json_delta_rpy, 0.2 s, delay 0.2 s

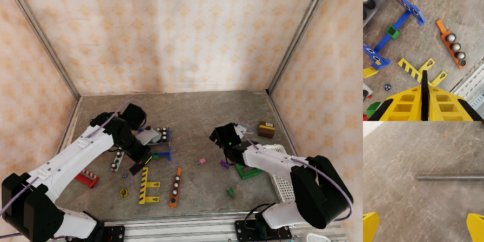R 348 -219 104, 70 -17 -69, -48 -83 -29, 93. L 232 124 181, 7 -30 -95, -71 -68 17, 6. Camera -119 16 833, 62 -4 -78, -5 -100 2

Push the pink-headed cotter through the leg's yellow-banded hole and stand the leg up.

{"right": {"position": {"x": -6.7, "y": 17.6, "z": -6.7}, "rotation": {"roll": 4.0, "pitch": 6.7, "yaw": -3.0}, "grip": 0.48}, "left": {"position": {"x": 0.0, "y": -0.6, "z": 0.8}, "rotation": {"roll": -0.1, "pitch": 0.1, "yaw": 0.0}, "grip": 0.00}}
